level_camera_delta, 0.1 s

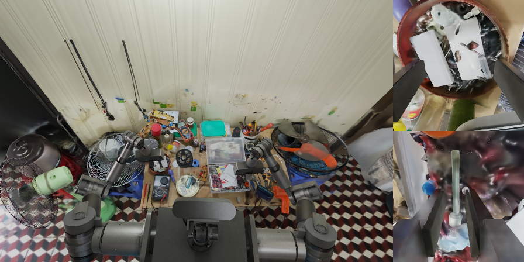R 318 1205 481, 0 100 0, -100 0 -9, 15. L -227 1226 577, 12 98 13, -99 13 -4, 56. Camera 1330, 2 83 55, 100 -3 0

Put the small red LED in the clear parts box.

R500500500500500500504 L500500500500500500499
